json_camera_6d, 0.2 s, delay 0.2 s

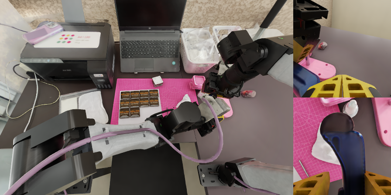R 260 -20 466, 4 30 95, 95 27 -13, 36. L 253 58 408, 96 -16 23, 27 77 -58, 0. Camera 562, 2 -48 -88
{"right": {"position": [0.260, -0.020, 0.466], "rotation": [0.299, -0.914, 0.274, 0.953, 0.274, -0.126], "gripper": 0.036}, "left": {"position": [0.253, 0.058, 0.408], "rotation": [0.082, -0.623, -0.778, 0.269, 0.766, -0.584], "gripper": 0.000}}

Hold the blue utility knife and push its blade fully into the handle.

{"right": {"position": [0.263, -0.011, 0.464], "rotation": [0.290, -0.907, 0.305, 0.956, 0.259, -0.138], "gripper": 0.000}, "left": {"position": [0.215, 0.074, 0.389], "rotation": [0.108, -0.650, -0.752, 0.345, 0.734, -0.585], "gripper": 0.012}}
